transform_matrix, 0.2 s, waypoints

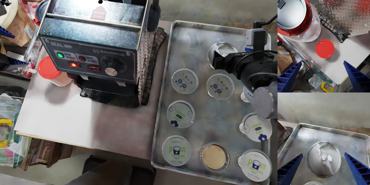R 517 -398 143, 76 20 -62, 26 -97 0, 102. L 365 234 250, 24 -26 -94, -74 -67 0, 103. Camera 186 -174 710, 24 9 -97, 18 -98 -5
right matrix: 0.594 0.261 0.761 0.517 0.162 -0.965 0.205 -0.398 0.788 0.002 -0.615 0.143; gripper: 0.102
left matrix: 0.629 -0.740 0.239 0.365 -0.692 -0.673 -0.261 0.234 0.354 -0.001 -0.935 0.250; gripper: 0.103

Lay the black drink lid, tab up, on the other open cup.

right matrix: 0.593 0.261 0.762 0.517 0.160 -0.965 0.205 -0.398 0.789 0.000 -0.614 0.143; gripper: 0.103
left matrix: 0.669 -0.685 0.289 0.384 -0.637 -0.729 -0.252 0.231 0.383 -0.016 -0.924 0.247
